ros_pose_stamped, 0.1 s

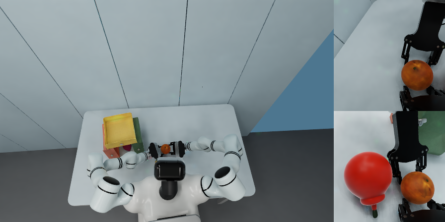R 354 -45 26, 25 60 -76, 95 -1 31, 47. L 345 24 26, 42 -50 -76, -91 -28 -31, 47. Camera -153 10 1371, 52 -3 -85, -8 -100 -1
right_pose: {position: {x: 0.3541, y: -0.0454, z: 0.0257}, orientation: {x: -0.630, y: -0.694, z: -0.328, w: 0.116}}
right_gripper: {position: 0.0474}
left_pose: {position: {x: 0.3449, y: 0.0244, z: 0.0257}, orientation: {x: 0.724, y: -0.595, z: 0.342, w: 0.066}}
left_gripper: {position: 0.0465}

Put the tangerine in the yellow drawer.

right_pose: {position: {x: 0.3526, y: -0.0428, z: 0.0377}, orientation: {x: -0.628, y: -0.695, z: -0.329, w: 0.119}}
right_gripper: {position: 0.0469}
left_pose: {position: {x: 0.3432, y: 0.0205, z: 0.0389}, orientation: {x: 0.722, y: -0.596, z: 0.344, w: 0.072}}
left_gripper: {position: 0.0467}
